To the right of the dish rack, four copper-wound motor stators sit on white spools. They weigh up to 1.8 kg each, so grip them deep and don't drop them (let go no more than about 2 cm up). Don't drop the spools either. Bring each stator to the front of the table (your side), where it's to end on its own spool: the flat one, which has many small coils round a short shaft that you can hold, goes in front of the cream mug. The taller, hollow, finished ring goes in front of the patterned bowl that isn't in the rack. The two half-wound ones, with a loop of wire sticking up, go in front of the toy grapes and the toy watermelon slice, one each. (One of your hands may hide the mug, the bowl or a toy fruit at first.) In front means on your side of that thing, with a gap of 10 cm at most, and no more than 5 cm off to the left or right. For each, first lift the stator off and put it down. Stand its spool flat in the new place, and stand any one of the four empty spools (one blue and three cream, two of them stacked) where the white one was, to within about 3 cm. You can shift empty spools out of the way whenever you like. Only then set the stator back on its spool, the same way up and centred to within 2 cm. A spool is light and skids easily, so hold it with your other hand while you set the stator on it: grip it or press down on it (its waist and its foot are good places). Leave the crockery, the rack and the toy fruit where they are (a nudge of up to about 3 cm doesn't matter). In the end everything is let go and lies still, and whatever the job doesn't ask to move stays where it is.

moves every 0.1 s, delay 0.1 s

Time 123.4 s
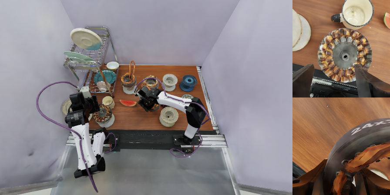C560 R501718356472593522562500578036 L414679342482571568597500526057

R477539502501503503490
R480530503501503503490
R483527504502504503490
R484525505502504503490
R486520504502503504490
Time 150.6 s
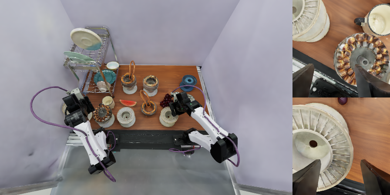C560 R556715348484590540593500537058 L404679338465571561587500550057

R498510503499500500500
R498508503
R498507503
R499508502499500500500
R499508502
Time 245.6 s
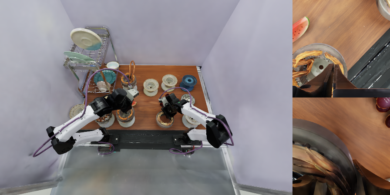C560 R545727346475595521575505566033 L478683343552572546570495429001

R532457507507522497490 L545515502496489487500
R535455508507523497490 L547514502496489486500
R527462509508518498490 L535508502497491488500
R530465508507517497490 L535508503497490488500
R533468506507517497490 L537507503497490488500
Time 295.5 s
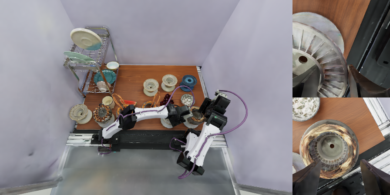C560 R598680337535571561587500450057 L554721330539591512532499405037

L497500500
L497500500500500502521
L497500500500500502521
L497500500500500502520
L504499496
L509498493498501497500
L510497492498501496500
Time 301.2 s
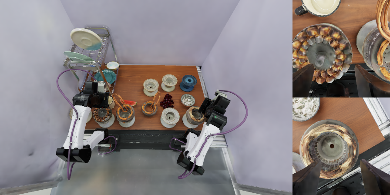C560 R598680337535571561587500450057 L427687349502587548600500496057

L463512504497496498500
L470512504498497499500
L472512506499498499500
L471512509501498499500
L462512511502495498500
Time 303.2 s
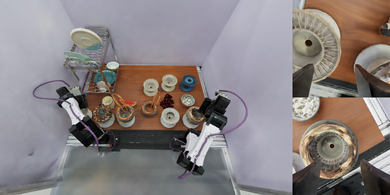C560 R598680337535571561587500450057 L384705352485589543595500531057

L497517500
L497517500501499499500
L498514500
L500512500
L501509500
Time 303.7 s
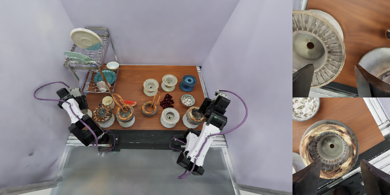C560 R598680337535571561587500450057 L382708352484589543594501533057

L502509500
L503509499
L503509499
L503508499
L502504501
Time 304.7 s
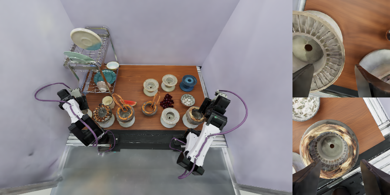C560 R598680337535571561587500450057 L383711352485589544594499533057

hold
L500507498498500500500
L498513498497500499500
L498518498496500499500
L497518499496500500500
L496515500
L495511501498500502500
L494508501
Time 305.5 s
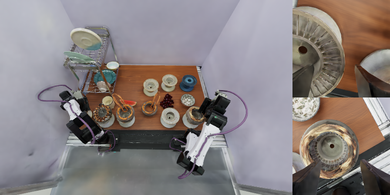C560 R598680337535571561587500450057 L383717352489591541595497532057

L495508501498499502500
L496508500497499502500
L497509500497499501500
L498507501497499501500
L498505501
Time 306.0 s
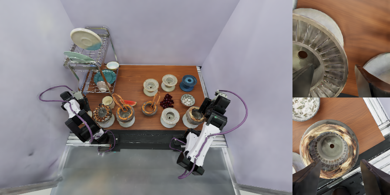C560 R598680337535571561587500450057 L382720352489591539595498533057

L499502500
hold
hold
hold
hold
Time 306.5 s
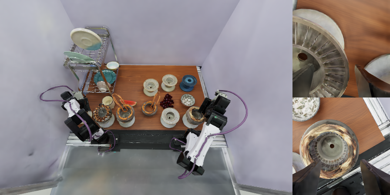C560 R598680337535571561587500450057 L382721353489592539595498532057

hold
hold
hold
hold
hold
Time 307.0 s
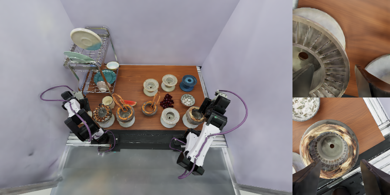C560 R598680337535571561587500450057 L382721352487592537594500533057

L500499501500501500460
L500499501500501500460
L500499501500501500460
L501500500500501500463
L500500500500501500463
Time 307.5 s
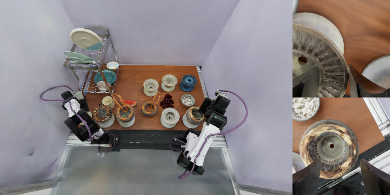C560 R598680337535571561587500450057 L382721353487592538594500533037

L500500500500501500463
L501489500501500500490
L502479500502499501490
L508460501506501502490
L514443503510502504490
L516423509513506505490
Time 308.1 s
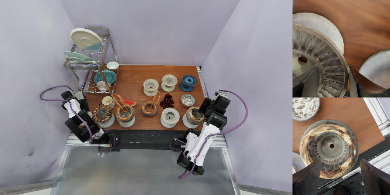C560 R598680337535571561587500450057 L384718351488592537594499533037

L518415511513510504490
L520414509509513501490
L523418505505515499490
L531423498503514498490
L537428493503513498490
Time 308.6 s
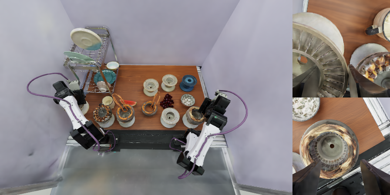C560 R598680337535571561587500450057 L388687356487585551598502522037

L550439489503512497490
L560446487504512497490
L561458489504512498490
L556465490504509498490
L546471492504506499490
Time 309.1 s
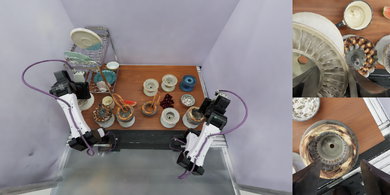C560 R598680337535571561587500450057 L408666355499583556600500501037

L531478496503502500490
L529480500504502500490
L531480502505503501490
L537478504506505501490
L529479505506503500490
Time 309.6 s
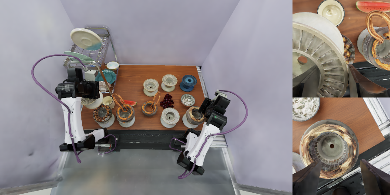C560 R598680337535571561587500450057 L425661353508582556599499487037

L528480507505502500490
L528482510504502500490
L536482511504505500490
L530483510505504499490
L529483511506503500490
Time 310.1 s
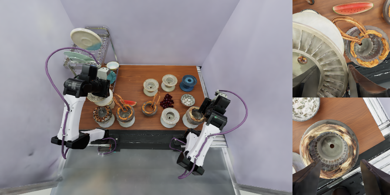C560 R598680337535571561587500450057 L441657354517582555596499472037

L530483512506504500490
L538482515506507499490
L531484515505505499490
L530486517505505499490
L532486518506506499490
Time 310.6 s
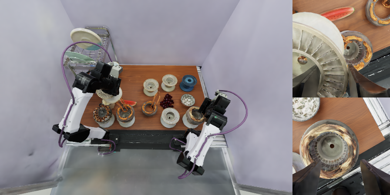C560 R598680337535571561587500450057 L455655357524582552591499460037

L538485519506508498490
L533486517505506498490
L533488521505506497490
L534490523505506497490
L539491526505508497490
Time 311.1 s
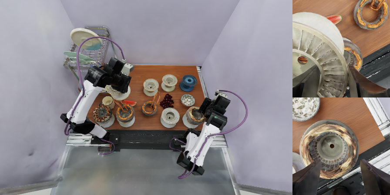C560 R598680337535571561587500450057 L467654361528583548586500450037

L533491523505507497490
L531497527504507498490
L527501530504506498490
L527501532504506498490
L522509536503503498490
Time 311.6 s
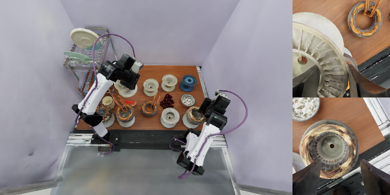C560 R598680337535571561587500450057 L479658369530585543582500443037

L517513539503501498490
L511516541503498499490
L507510535504498498490
L502514537503496499490
L498517537503494499490
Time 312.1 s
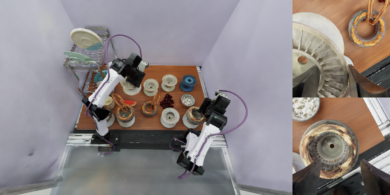C560 R598680337535571561587500450057 L485667378528588539581500442037

L495523540503492499490
L495521536502493499490
L494523537503492499490
L494522539504492498490
L491526541504490499490
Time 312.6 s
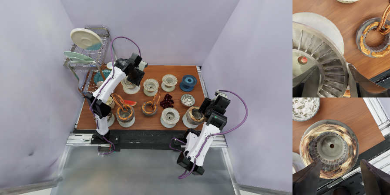C560 R598680337535571561587500450057 L483677388524590537585500447037

L493521536504491498490
L493523538504490498490
L492524538505489498490
L490526542505487498490
L490522538505488499490
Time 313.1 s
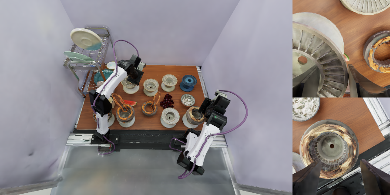C560 R598680337535571561587500450057 L481689397520590538589499454037

L490523538506487499490
L490524538506487499490
L489528540506485499490
L489522537506487499490
L488526537505484500490
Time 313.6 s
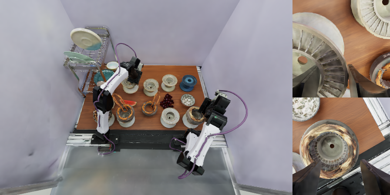C560 R598680337535571561587500450057 L479700406516591539594499465037

L489525534504483500490
L490525534504482500490
L490521531503484500490
L491514529503484500490
L492505528504485499490
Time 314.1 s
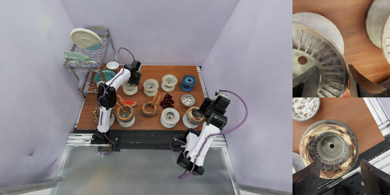C560 R598680337535571561587500450057 L477715413508593537598500479037

L493499526505485499490
L492498522504486500490
L491496517503489500490
L491497514503491501490
L490498511503493501490
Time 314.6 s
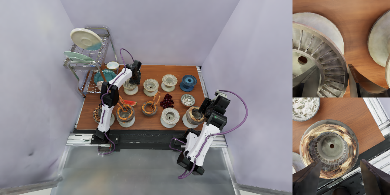C560 R598680337535571561587500450057 L477720417505593537599499490037

L489498510503494501490
L490501510503494501490
L490503511503495501490
L490503510503495502490
L490503510502495502490
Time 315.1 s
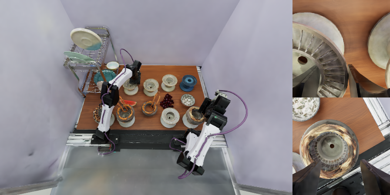C560 R598680337535571561587500450057 L478720418504593537600498492037

L489502509502495502490
L489500509503496502490
L490499509503496501490
L490499509503496501490
L491499509503496501490
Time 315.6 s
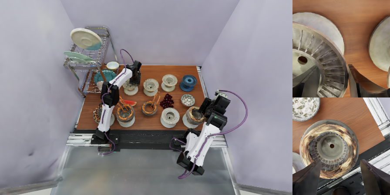C560 R598680337535571561587500450057 L477721418504593537600499493037

L493499506502497501490
L497499503
hold
hold
L502500500
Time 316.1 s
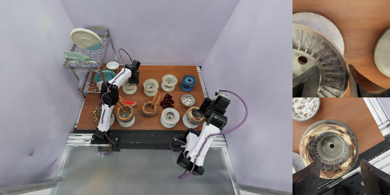C560 R598680337535571561587500450057 L474721420501592539600500497037

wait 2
R489504503499497500500 L501500500500501500521
R479508505498494501500 L501500500500500500521
R466512507497490501500 L501492500501500500520
R462517504496492502500 L501484500502500500500
R465520501495495501500 L500478500503500499500
R468520500495498501500 L500466500505501499500
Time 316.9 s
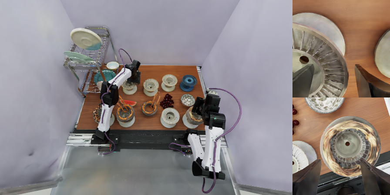C560 R585682341520572566595501470057 L474721421500592540600501497057

R471520501494500500500 L500457498506501499500
R470521504494500499500 L500446497508502499500
R481518503495503498500 L500448497508502499500
R481517504496502498500 L497445489510504498500
R478516504497500498500 L494447481510505499500
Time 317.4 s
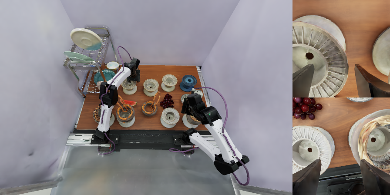C560 R570688343510577564599502483057 L474714422500590544600501498057

R469517506497495498500 L490449473510507499500
R476515505497496498500 L494459480509506499500
R475515508498496498500 L494462480510506499500
R473514509499495499500 L492466477510506499500
R463516510499491499500 L488468468509507499500
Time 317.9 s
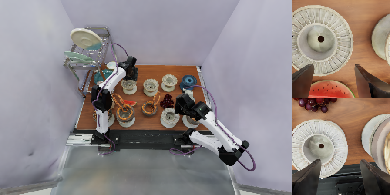C560 R559693344504580559600500492057 L469701414503586552600500494057

R473512508500494499500 L492468476509506499500
R471514509499494499500 L492463478511507498500
R468515508498492499500 L491465477511507498500
R461516509498489500500 L486471467509507499500
R455518509497487499500 L484468464510507498500
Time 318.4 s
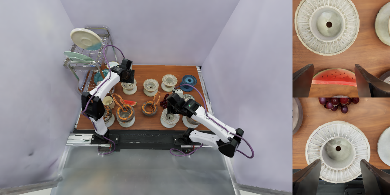C560 R547698347499582557600499504057 L464692403505581558599501490057

R453517509497486500500 L484464465511507497500
R452514509497485501500 L484465465511507497500
R450512510498484501500 L485468465510507497500
R448508511499484502500 L483472465509507498500
R447507511499483502500 L483474464508507498500
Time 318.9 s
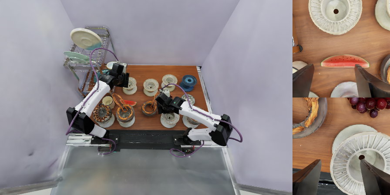C560 R531707350493587550598497519057 L457680389510574567599501485057

R448508511499483502500 L483475463507507498500
R448509510498483502500 L482478460506507498500
R448510509498483502500 L482480458505507499500
R450509508498484501500 L483484459504507499500
R455508507499485501500 L486487463503507500500
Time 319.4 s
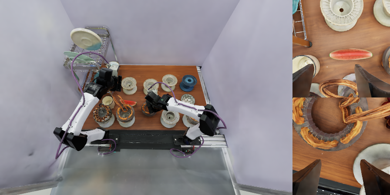C560 R514713354485589543593498537057 L449669377514564576598500482057

R462506506499487501500 L488492468502507500500
R468504504499488501500 L491497473500506500500
R474502503500490501500 L494500478499506500500
R477501502500491501500 L497501481499506500500
R480500500500493500500 L498502484499506500500
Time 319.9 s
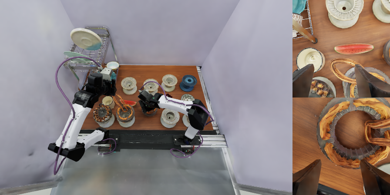C560 R503718356480590538588499548057 L444663368517559579598500479057

R482499500500494500500 L499502485499505500500
R483499500500494500500 L499502486499505500500
R485500499500494500500 L500502487499505500500
R486500500500494500500 L499501487499505500500
R486500500500495500500 L500501488499505500500
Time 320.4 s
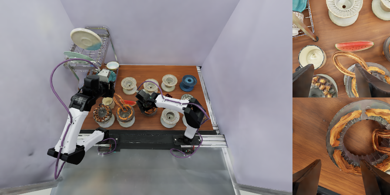C560 R499719357479591536586499552057 L442661364518557580597500478057

R488499499500495500500 L501502490499505500500
R490498499501496500500 L503502493499504500500
R492497498501497500500 L503503494498504500500
R493497498 L503503495498504500500
R493497498 L503503496499504500500
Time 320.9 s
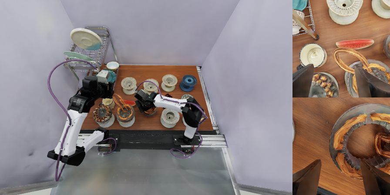C560 R497720357478591535584499554057 L441661362519557580597501477057

R494497499 L503502497499503499500
R495497499 L502501498
R498498500 L501501498
hold
hold
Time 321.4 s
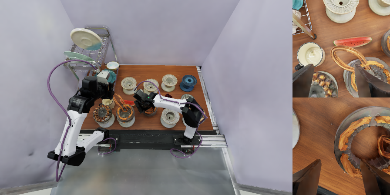C560 R495719357477590536583500555057 L442661361521558579597500474057

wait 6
R506508500499500499500
R510515500498500499500
R509529501496500497500
R508539501494500497500
R506538501494500497500
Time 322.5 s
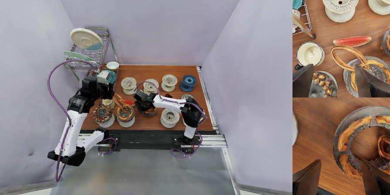C560 R495721357478591535583499556057 L442662361522558578596500474057

R505536501494501498500
R504529501495501499500
R502525501496501500500
R504524500496501500500
R505521500496501500500
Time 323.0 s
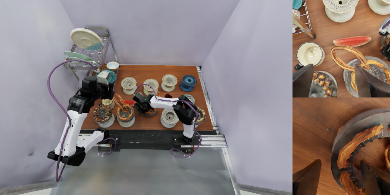C560 R495731357481593531582498557057 L442662361522558578596500474057

R506519500496501500500
R505518500496501500500
R505518500496501499500
R504518499496501499500
R504515499496501500500
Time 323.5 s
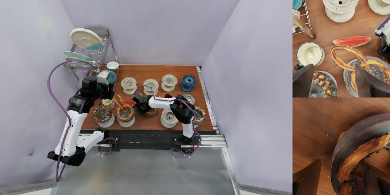C560 R495736357483594529582498557057 L442662361522558578596500474057

R503510500497501501500
R502505501
R503504501
R504504501
R504504501
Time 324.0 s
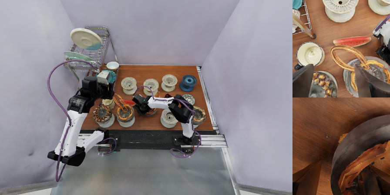C560 R495738357483595527582498557057 L442662361522558578596500474057

R504504500
R504505499
R503504497
R502502498
hold
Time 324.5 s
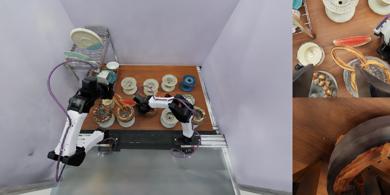C560 R496739357483595526583500556057 L442662361522558578596500474057

hold
R501500499500500500460
R501500499500500499460
R501500499500500500460
R501498498499500500466
